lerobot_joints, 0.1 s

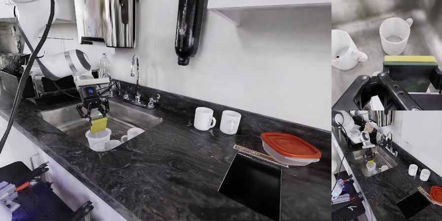R joints 41 26 -11 -119 -24 112 -28, 444 140 151, -16 -62 -77, -96 29 -4, 60. Camera 13 -471 497, 80 48 -36, 54 -84 7
{"j1.pos": 41.3, "j2.pos": 25.5, "j3.pos": -11.2, "j4.pos": -118.6, "j5.pos": -24.3, "j6.pos": 112.1, "j7.pos": -27.7, "grip.pos": 67}

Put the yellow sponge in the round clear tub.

{"j1.pos": 40.5, "j2.pos": 26.8, "j3.pos": -10.5, "j4.pos": -115.5, "j5.pos": -21.9, "j6.pos": 111.7, "j7.pos": -30.8, "grip.pos": 22}
